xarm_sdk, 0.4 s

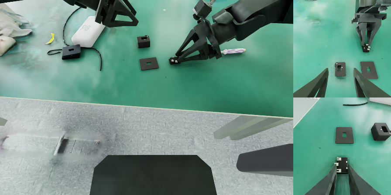R 516 -74 22, -13 80 -59, 99 17 1, 21. L 587 64 96, 13 -82 -55, -99 -16 1, 44. Base. Camera 218 25 292, 50 1 -86, 0 -100 -1
right.set_servo_cartesian([515.5, -74.1, 21.5, 179.2, -53.7, 100.2])
right.set_gripper_position(175)
left.set_servo_cartesian([586.9, 64.0, 96.0, 179.4, -56.5, -80.2])
left.set_gripper_position(378)
base.move(0.0, 0.0, 0.0)

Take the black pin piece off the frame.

right.set_servo_cartesian([515.2, -74.3, 20.4, 179.3, -53.7, 100.1])
right.set_gripper_position(311)
left.set_servo_cartesian([586.9, 64.0, 95.7, 179.4, -56.5, -80.2])
left.set_gripper_position(380)
